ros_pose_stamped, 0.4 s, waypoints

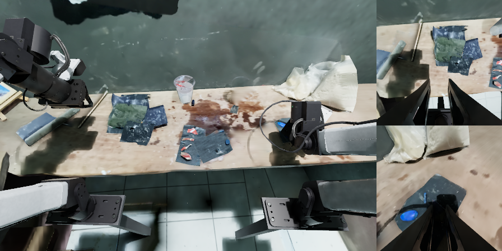R 270 -390 28, 58 -50 -64, -66 -75 -2, 24. L 251 319 191, 40 -1 -91, -1 -100 1, 34. Camera -90 -9 559, 58 4 -81, 2 -100 -3
right_pose: {position: {x: 0.2705, y: -0.3896, z: 0.0283}, orientation: {x: 0.845, y: -0.324, z: 0.401, w: 0.143}}
right_gripper: {position: 0.0243}
left_pose: {position: {x: 0.2513, y: 0.3192, z: 0.1911}, orientation: {x: 0.978, y: -0.002, z: 0.207, w: 0.005}}
left_gripper: {position: 0.0343}

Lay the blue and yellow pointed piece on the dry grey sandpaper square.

right_pose: {position: {x: 0.2671, y: -0.3909, z: 0.0197}, orientation: {x: 0.850, y: -0.325, z: 0.384, w: 0.156}}
right_gripper: {position: 0.0174}
left_pose: {position: {x: 0.2510, y: 0.3202, z: 0.1912}, orientation: {x: 0.978, y: 0.000, z: 0.209, w: -0.001}}
left_gripper: {position: 0.0347}
